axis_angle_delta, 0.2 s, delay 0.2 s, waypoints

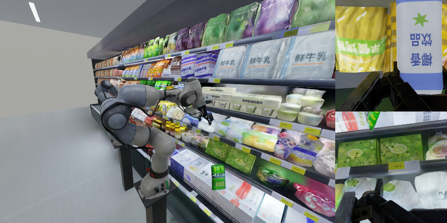R 351 -428 671, 47 -2 -88, 3 100 -1, 88. L 439 663 634, 91 24 -33, -25 97 0, 50. Camera -353 -946 993, 56 78 -27, 81 -58 0

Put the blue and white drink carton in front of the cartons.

left position: -0.2 -0.1 2.4; rotation: -0.04 -0.98 0.21 0.6; gripper: 1.0
